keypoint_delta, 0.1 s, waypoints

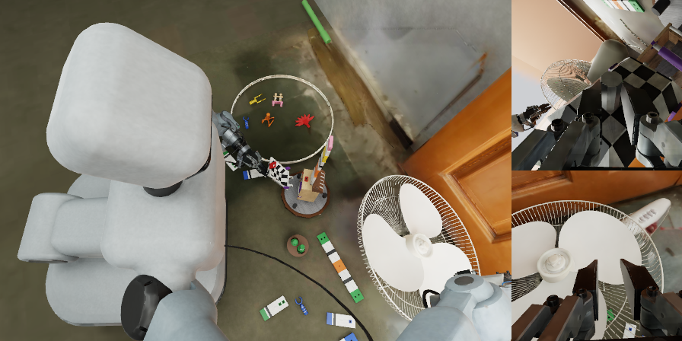R 509 736 3, 57 82 10, 19 0 -98, 21. L 46 1126 443, 66 13 -74, 50 65 57, 16. Camera 1290, 0 93 38, 100 0 0

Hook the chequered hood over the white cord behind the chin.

R499501500501499497499500506 L508517500488496488502519505
